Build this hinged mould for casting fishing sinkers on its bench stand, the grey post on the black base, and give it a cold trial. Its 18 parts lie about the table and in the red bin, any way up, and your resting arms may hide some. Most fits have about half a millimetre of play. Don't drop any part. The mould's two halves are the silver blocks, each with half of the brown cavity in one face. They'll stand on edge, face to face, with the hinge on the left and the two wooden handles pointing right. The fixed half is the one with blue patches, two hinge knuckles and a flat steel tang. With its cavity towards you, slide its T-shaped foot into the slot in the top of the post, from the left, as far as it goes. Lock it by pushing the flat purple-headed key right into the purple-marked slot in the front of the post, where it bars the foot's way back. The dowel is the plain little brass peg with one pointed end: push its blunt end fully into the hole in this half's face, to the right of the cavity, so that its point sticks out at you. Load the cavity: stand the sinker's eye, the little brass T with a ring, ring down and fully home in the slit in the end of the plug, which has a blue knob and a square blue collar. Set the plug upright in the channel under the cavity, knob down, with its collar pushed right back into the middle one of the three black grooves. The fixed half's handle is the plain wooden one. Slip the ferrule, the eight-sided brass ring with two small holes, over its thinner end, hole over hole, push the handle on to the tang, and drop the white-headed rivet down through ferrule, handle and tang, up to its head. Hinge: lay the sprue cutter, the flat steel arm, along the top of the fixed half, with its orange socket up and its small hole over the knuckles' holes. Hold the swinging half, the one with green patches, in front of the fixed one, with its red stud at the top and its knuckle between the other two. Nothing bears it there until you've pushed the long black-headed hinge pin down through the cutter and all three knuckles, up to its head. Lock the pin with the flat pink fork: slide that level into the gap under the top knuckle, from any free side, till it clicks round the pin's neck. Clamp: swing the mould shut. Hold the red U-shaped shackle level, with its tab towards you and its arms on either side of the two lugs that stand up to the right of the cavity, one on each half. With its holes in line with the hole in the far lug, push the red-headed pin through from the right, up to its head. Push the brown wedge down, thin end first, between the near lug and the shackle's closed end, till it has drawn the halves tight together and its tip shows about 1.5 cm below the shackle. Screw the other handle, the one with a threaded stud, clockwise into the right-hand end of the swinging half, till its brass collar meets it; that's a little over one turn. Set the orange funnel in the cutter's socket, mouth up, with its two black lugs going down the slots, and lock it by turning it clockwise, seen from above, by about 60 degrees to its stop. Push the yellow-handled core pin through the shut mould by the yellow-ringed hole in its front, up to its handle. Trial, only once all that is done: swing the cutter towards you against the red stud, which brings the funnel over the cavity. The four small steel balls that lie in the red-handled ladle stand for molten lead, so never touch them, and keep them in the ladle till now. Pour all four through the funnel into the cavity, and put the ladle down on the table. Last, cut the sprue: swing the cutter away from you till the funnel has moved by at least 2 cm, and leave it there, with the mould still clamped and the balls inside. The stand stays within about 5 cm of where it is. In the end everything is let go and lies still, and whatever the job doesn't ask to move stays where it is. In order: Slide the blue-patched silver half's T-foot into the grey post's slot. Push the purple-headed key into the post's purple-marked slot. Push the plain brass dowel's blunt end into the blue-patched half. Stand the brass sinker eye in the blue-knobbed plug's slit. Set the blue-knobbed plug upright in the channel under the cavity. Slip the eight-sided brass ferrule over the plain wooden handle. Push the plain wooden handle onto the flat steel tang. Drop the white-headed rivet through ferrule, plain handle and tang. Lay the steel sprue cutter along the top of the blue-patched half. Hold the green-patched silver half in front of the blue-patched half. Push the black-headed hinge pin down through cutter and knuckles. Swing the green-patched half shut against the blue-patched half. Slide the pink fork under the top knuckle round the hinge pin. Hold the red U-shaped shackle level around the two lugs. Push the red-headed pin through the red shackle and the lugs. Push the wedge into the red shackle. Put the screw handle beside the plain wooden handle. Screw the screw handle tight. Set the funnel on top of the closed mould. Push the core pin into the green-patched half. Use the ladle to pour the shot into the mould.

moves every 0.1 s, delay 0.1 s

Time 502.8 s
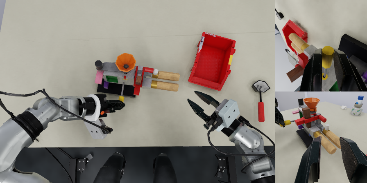C575 R531661292427510568568499573026e569643215 L485677288570570516429569509015e425626250

L502501504500502500490
L501501505
L501501504
L500501503
hold
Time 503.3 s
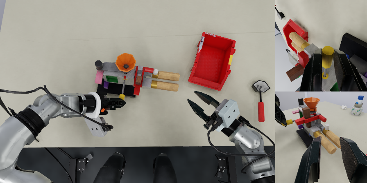C575 R531661292427511568568499573026e569643215 L485677289571569515429570510015e426626252

hold
hold
hold
hold
hold
